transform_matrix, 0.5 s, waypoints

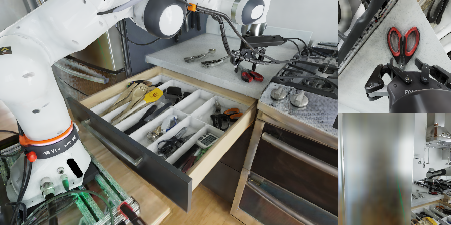R 794 -129 12, 4 0 -100, -78 63 -3, 78. Camera -57 -524 409, 55 60 -58, 72 -69 -2
matrix: -0.626 -0.779 0.038 0.794 -0.779 0.626 -0.001 -0.129 -0.023 -0.030 -0.999 0.012; gripper: 0.078

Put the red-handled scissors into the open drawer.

matrix: -0.626 -0.778 0.059 0.801 -0.779 0.627 -0.005 -0.130 -0.033 -0.049 -0.998 0.010; gripper: 0.016
